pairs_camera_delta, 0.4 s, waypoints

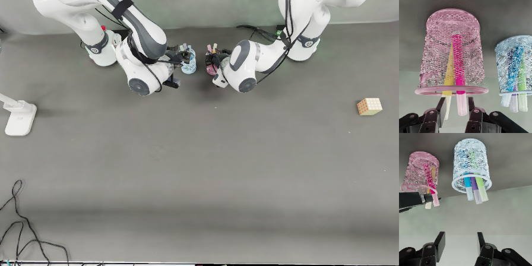R -76 -365 904, 32 -64 70, -94 -31 15, 46. L 65 -394 1014, -31 -63 71, -93 36 -9, 32. Camera 942, -4 -34 -94

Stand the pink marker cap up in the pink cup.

R: position x=+0 y=+0 z=+0 rotation rx=-0.1 ry=+0.1 rz=-0.1 grip=-1 | L: position x=+12 y=+15 z=-47 rotation rx=-0.6 ry=+0.6 rz=+1.4
